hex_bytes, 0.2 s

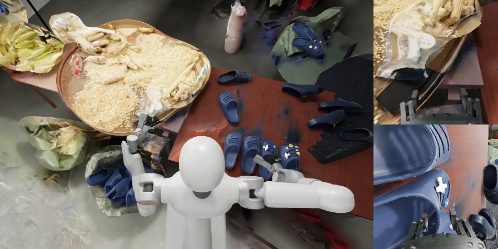R 542 1288 446, 13 63 77, 28 -77 58, 37. L -260 1187 624, 24 58 78, 95 0 -30, 70. Camera 1390, -1 88 47, 100 2 0

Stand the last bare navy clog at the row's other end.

8778516AC81781F881759800800800800800800000
